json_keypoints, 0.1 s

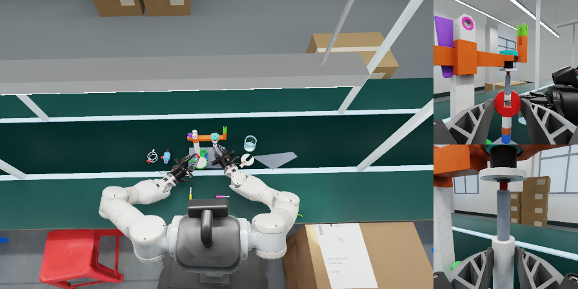R 561 -25 142, 87 48 1, 48 -87 1, 22. L 474 81 182, 63 -76 15, -77 -64 1, 28. Camera -152 -30 1395, 50 0 -86, -2 -100 -1
{"right": {"points": [455.6, -82.9, 140.5, 550.5, -6.6, 141.6, 570.7, -43.0, 141.9]}, "left": {"points": [398.6, 172.7, 163.5, 455.9, 66.1, 181.9, 493.1, 96.9, 181.5]}}

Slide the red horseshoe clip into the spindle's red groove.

{"right": {"points": [455.4, -82.2, 160.3, 555.5, -15.3, 162.0, 565.2, -32.8, 162.1]}, "left": {"points": [398.7, 172.8, 163.4, 466.8, 75.2, 181.7, 482.2, 88.0, 181.5]}}
